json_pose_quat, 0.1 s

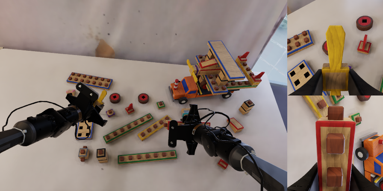R 356 -134 115, 59 25 -77, 78 5 62, 31. L 383 190 146, 74 -20 -64, -44 -87 -23, 31. Camera 2 -36 733, 60 8 -79, 13 -99 0
{"right": {"position": [0.356, -0.134, 0.115], "rotation": [0.149, 0.617, 0.709, 0.307], "gripper": 0.031}, "left": {"position": [0.383, 0.190, 0.146], "rotation": [0.009, -0.867, 0.257, -0.426], "gripper": 0.031}}

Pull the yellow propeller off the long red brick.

{"right": {"position": [0.361, -0.143, 0.106], "rotation": [0.124, 0.643, 0.713, 0.251], "gripper": 0.000}, "left": {"position": [0.396, 0.224, 0.129], "rotation": [0.050, -0.890, 0.255, -0.375], "gripper": 0.000}}
